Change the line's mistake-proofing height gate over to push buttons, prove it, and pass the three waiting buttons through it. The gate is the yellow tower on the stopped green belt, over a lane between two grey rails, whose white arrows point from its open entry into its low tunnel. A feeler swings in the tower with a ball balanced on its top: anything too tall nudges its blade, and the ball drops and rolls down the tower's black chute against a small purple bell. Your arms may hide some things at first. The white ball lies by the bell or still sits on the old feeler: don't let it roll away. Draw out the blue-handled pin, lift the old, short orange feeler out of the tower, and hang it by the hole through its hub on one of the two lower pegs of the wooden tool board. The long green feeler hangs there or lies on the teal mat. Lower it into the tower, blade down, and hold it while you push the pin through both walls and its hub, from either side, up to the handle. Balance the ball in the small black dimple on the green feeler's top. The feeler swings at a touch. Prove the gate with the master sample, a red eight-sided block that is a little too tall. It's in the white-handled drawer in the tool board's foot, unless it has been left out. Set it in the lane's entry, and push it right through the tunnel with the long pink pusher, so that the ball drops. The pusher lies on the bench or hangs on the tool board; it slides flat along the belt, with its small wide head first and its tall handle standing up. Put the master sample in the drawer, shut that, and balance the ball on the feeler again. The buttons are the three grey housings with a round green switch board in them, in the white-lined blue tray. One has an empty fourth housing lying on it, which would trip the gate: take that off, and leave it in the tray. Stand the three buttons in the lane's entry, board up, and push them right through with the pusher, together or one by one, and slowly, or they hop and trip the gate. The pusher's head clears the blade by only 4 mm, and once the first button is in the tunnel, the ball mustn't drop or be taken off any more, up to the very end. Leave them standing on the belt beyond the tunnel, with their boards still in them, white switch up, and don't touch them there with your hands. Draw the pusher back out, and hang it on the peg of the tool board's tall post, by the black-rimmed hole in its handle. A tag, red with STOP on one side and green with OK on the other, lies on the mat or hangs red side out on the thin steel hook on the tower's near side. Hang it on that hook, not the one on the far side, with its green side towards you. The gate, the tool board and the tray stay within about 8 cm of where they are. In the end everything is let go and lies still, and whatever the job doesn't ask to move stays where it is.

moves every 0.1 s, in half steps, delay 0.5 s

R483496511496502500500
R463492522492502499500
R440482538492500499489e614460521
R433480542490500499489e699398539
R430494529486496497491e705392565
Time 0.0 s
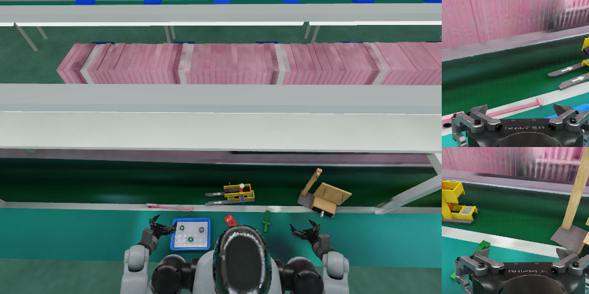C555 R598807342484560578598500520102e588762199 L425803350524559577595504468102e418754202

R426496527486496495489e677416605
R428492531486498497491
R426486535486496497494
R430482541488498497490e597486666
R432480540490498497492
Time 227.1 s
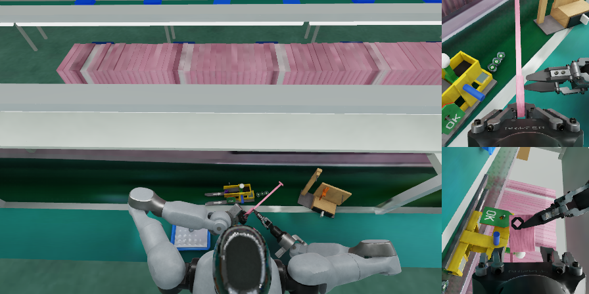C555 R539806357433502574481403486056e646735284 L532807354550578538561500421012e406735343

R493498510
R496498506500502500460e499508492
R500500504500502500460e499508490
R500500498500500502460
R500502498500500500460
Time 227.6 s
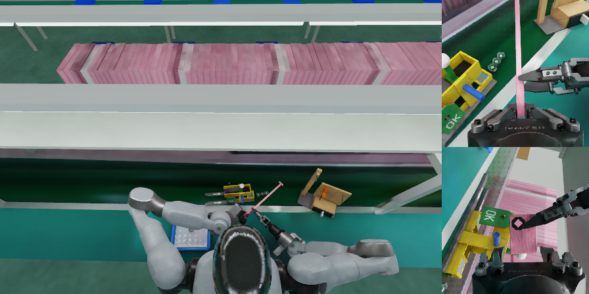C555 R537806360432502574482403486056e646737284 L532807354550578538561500421012e406735343

R500502500500500500460
R500502500500500500460
hold
hold
hold
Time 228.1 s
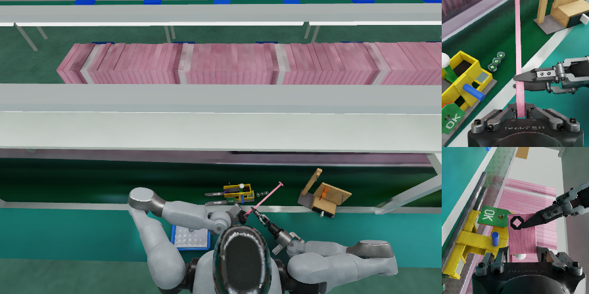C555 R537806361433502574482403486042e645738284 L532808354550578538561500421012e406735343

hold
L500500500500498500514
L500500500500498500512
L500500500500500500510
L502500496
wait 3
L493488492
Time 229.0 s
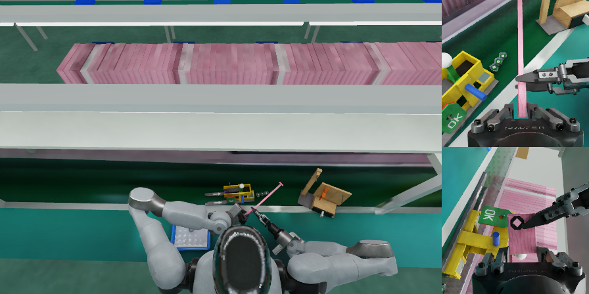C555 R537806361433502574482403486042e645738284 L531807354549578539562500421022e405734343

L485476485
L477458477
L470450470
L474452474e475454492
L480464477e482456495
L489482487
L495496490
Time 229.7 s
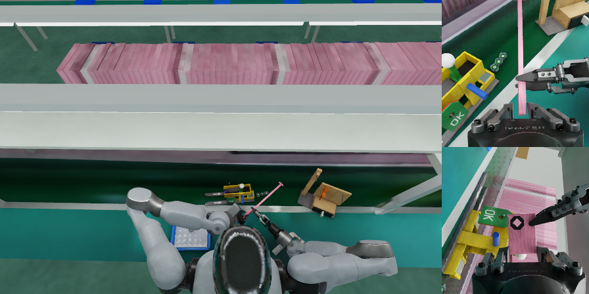C555 R537806361433502574482403486042e645738284 L528803352549578539562500421022e403732342

L500502494
L500504496
L500504496
L500502496
L500502496
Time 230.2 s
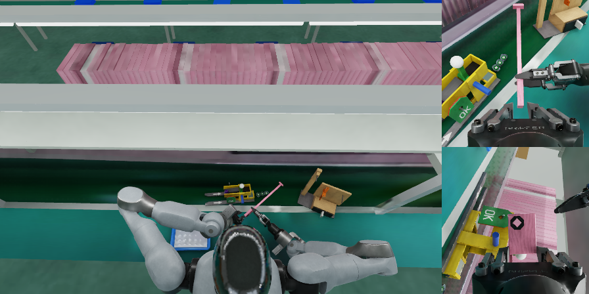C555 R537806361433502574482403486042e645738283 L524795349550577539561500421022e397725338

L500502496
L500502496
L500502496
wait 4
R510494501498504506490 L478502503500498498500
R522488503497506514490 L456504509502496498500
R530482504497508520490 L437508512502494500505
R537482510499510520490 L431508510500494500505
R535482508499510520490 L429506513500492500500
R537484508499510520490 L431504512502492500505
R537482508497510520490 L431504512502494500500
R537482508497510520490e501506478 L427506513502494500500e446474405
R522488505499506514490e501506482 L453504511
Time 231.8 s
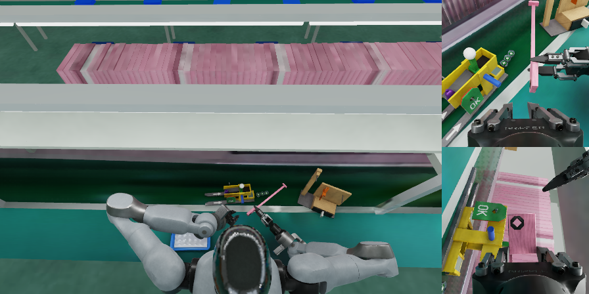C555 R542803361437495578495401489042e646738282 L513797351549577541564500423026e387723328

R526490506499508514490 L454504509500496500500
R533484508499510518490 L441504512502494498500
R535480508499510522490 L423508517502492500500
R522488505499506514490 L452506509
R522488507499506514490 L451506513500494500507
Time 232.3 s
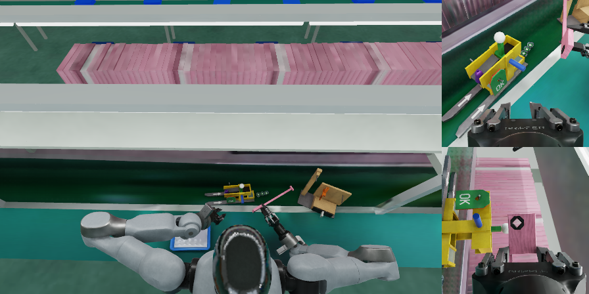C555 R549799363445486583511401491042e646739279 L497798354547576545568501427031e373719307

R533480508499508520490 L437504516502494498507
R537480508499510520490 L423508521502490500505
R545480509498514524490 L431508518500492502500
R551474511498516532490e500508476 L439506516500494500500
R553474509498514534490e500510472 L461502513
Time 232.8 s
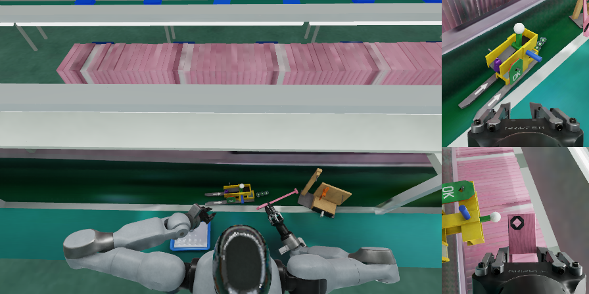C555 R557795364455479587527404491042e646741277 L482799356547575547571500429034e367716286

R557476508496516534490 L483500509
R557478510496516534490 L498500504
R553476511498516534490 L498500504
R553480511498516532490 L496500504
R551482509498516534490e498508474 L496500504
